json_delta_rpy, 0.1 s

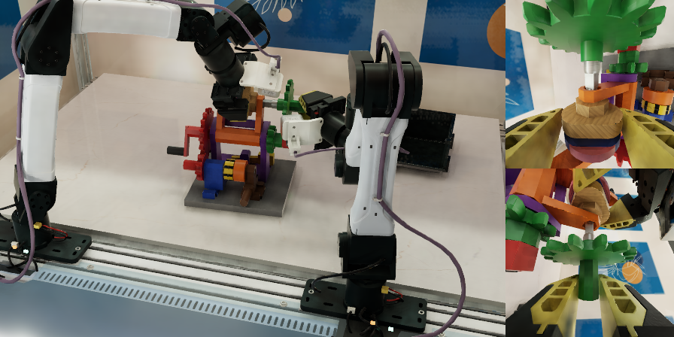R 346 -123 183, 66 75 5, -6 -1 100, 22. L 331 -9 190, 56 -19 -81, -83 -6 -56, 68. Camera -816 -344 756, 82 23 -52, 27 -96 0

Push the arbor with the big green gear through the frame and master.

{"right": {"position": {"x": 0.9, "y": -1.5, "z": 0.4}, "rotation": {"roll": -0.2, "pitch": -0.3, "yaw": -0.2}, "grip": 0.00}, "left": {"grip": 0.29}}
